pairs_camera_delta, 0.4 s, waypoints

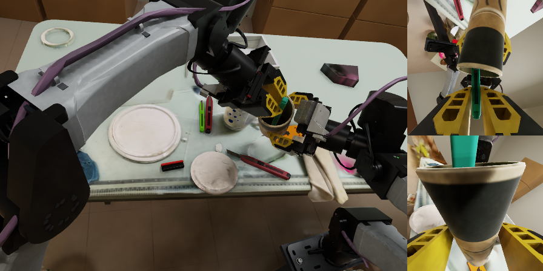R 156 -35 594, -84 -33 42, 38 -92 3, 66. L 126 -52 489, 76 49 42, 44 -87 21, 13. Camera 604, 14 -59 -80

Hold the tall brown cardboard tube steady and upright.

R: rotation rx=+0.1 ry=+0.0 rz=+0.0 grip=-40 | L: position x=+2 y=+1 z=+12 rotation rx=+0.6 ry=+0.3 rz=-0.7 grip=-13
